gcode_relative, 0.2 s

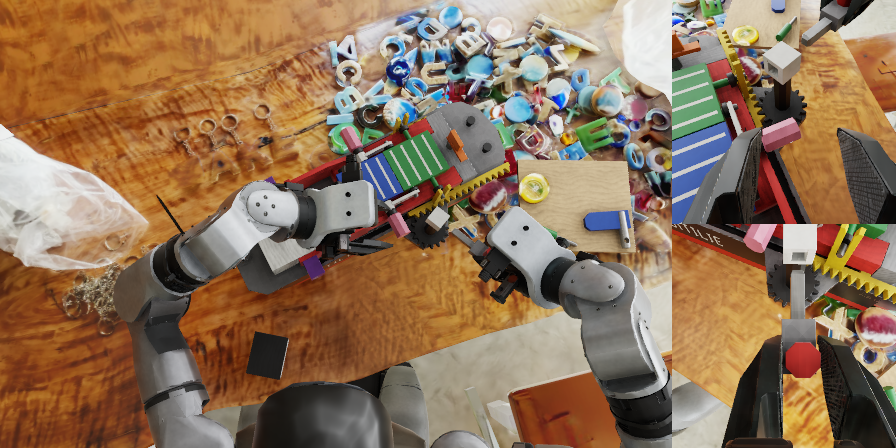R 249 -176 149, 39 49 -78, 79 -61 1, 18. L 276 -56 153, 6 -84 -54, -100 -7 0, 40. Camera 117 -2 846, 23 1 -97, 4 -100 0

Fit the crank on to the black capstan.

T1 G91 G1 X2.8 Y2.0 Z-2.1 A0.5 B-0.4 C0.0 S0.0
T2 G91 G1 X0.0 Y0.0 Z0.0 A0.0 B0.0 C0.0 S40.4
